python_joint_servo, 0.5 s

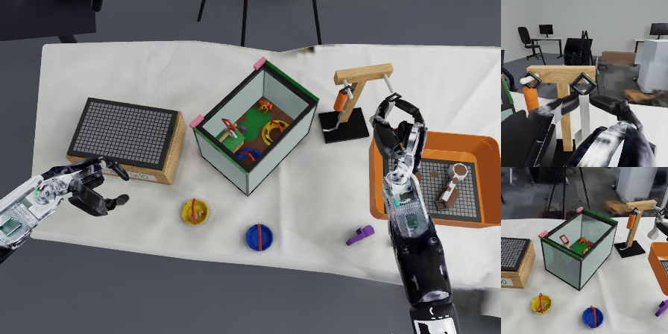R joints -29 -22 12 -82 -17 27 -29, 534 -224 171, 96 29 -3, 29 -96 0, 9, tips 20 7 147, 12 44 143, 0 30 93, -13 21 91, -33 33 92. L joints -20 77 -31 -110 20 40 -25, 334 236 108, 20 -74 -64, 96 26 0, 29, tips 18 12 147, 29 63 137, 28 31 78, 40 30 74, 52 31 72. Camera 143 -19 770, 37 5 -93, 12 -99 0
right.servo_j([-0.503, -0.375, 0.211, -1.438, -0.294, 0.479, -0.509])
right.gripper.move(0.009)
right.move_thumb(0.020, 0.007, 0.147)
right.move_index(0.012, 0.044, 0.143)
right.move_middle(0.000, 0.030, 0.093)
right.move_ring(-0.013, 0.021, 0.091)
right.move_little(-0.033, 0.033, 0.092)
left.servo_j([-0.355, 1.345, -0.549, -1.923, 0.352, 0.695, -0.438])
left.gripper.move(0.029)
left.move_thumb(0.018, 0.012, 0.147)
left.move_index(0.029, 0.063, 0.137)
left.move_middle(0.028, 0.031, 0.078)
left.move_ring(0.040, 0.030, 0.074)
left.move_little(0.052, 0.031, 0.072)

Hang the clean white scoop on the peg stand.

right.servo_j([-0.569, -0.350, 0.210, -1.342, -0.284, 0.448, -0.506])
right.gripper.move(0.000)
right.move_index(0.012, 0.045, 0.144)
left.gripper.move(0.036)
left.move_index(0.029, 0.062, 0.137)
